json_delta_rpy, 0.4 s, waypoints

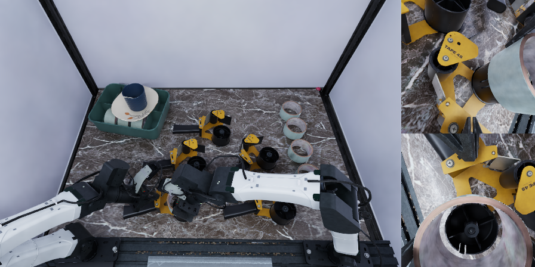R 137 96 106, 12 51 -85, 96 -27 -3, 85. L 157 184 83, 18 -70 -69, -71 -58 41, 2. Camera -121 12 860, 57 3 -82, 2 -100 -2

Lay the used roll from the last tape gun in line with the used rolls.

{"right": {"position": {"x": 1.9, "y": -17.2, "z": 21.7}, "rotation": {"roll": 0.1, "pitch": 0.1, "yaw": -2.4}, "grip": 0.72}, "left": {"position": {"x": -4.9, "y": 7.4, "z": -10.6}, "rotation": {"roll": 2.5, "pitch": 1.9, "yaw": 1.0}}}
